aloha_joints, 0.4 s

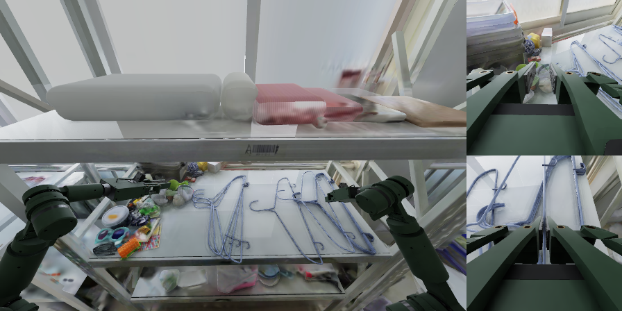R joints 131 -78 67 103 11 -104 -151, 603 -444 49, 58 -4 -81, -8 -100 -1, 4. L joints -107 -71 117 -138 -19 87 -15, 600 290 152, 72 -41 -57, -49 -87 0, 26. Torso joints 246. Base. Camera 107 0 622, 83 0 -55, 0 -100 0
[-1.865, -1.248, 2.037, -2.414, -0.331, 1.512, -0.268, 0.30, 2.288, -1.369, 1.173, 1.797, 0.194, -1.819, -2.639, 0.04, 0.246, 0.000, 0.000, 0.000]

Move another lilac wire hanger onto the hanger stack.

[-1.865, -1.248, 2.036, -2.414, -0.331, 1.512, -0.268, 0.31, 2.276, -1.157, 1.239, 1.735, 0.397, -1.679, -2.717, 0.00, 0.246, 0.000, 0.000, -0.002]
